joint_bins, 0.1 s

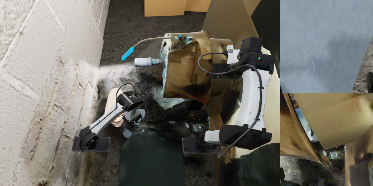R joints -13 78 97 -83 -6 -11, 280 -359 659, 46 -1 -89, -2 -100 0, 98. L joints -46 172 65 17 0 -21, 183 118 24, -1 0 -100, -43 -90 0, 98. Camera -163 10 1274, 48 3 -88, 2 -100 -2

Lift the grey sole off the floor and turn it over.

128 128 128 128 128 128 255 128 128 131 125 127 128 255
